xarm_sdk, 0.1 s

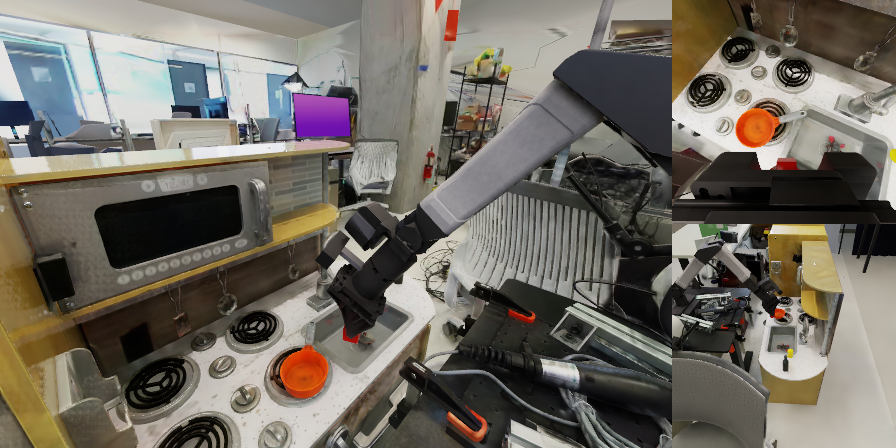R 499 89 106, 50 27 -82, 48 -88 0, 26. Camera 228 402 481, 67 -64 -36, -69 -73 2
arm.set_servo_cartesian([499.5, 89.3, 105.9, 180.0, -34.8, 28.5])
arm.set_gripper_position(300)

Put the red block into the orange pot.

arm.set_servo_cartesian([516.3, 128.2, 120.4, 179.4, -36.3, 30.7])
arm.set_gripper_position(175)
